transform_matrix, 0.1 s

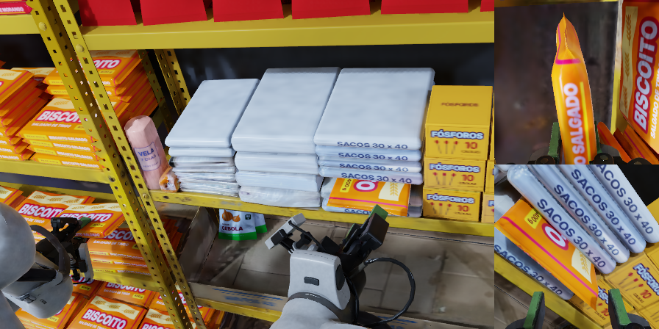R 373 -96 385, 97 -22 -12, -4 -62 78, 56. L 502 585 194, 96 -8 -29, -29 0 -96, 23. Camera -251 -203 1042, 72 33 -62, 25 -95 -20
right matrix: 0.245 -0.040 0.969 0.373 0.751 -0.624 -0.216 -0.096 0.613 0.780 -0.123 0.385; gripper: 0.056
left matrix: -0.073 -0.287 0.955 0.502 -0.997 0.003 -0.075 0.585 0.018 -0.958 -0.286 0.194; gripper: 0.023

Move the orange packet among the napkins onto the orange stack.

right matrix: 0.244 -0.040 0.969 0.373 0.751 -0.625 -0.215 -0.095 0.614 0.780 -0.123 0.385
left matrix: -0.068 -0.293 0.954 0.534 -0.998 0.003 -0.071 0.584 0.018 -0.956 -0.293 0.190; gripper: 0.000
